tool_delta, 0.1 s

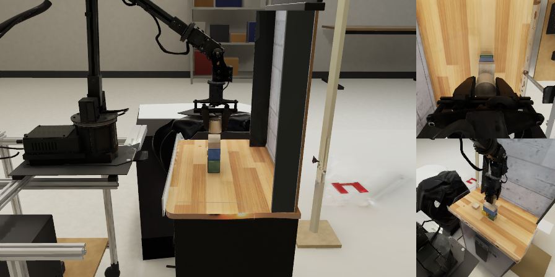R 18 245 764, -1 100 -1, -100 -1 -1, 29. Camera 359, 0 35 94, 100 0 0

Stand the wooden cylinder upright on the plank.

R493501510499500500490
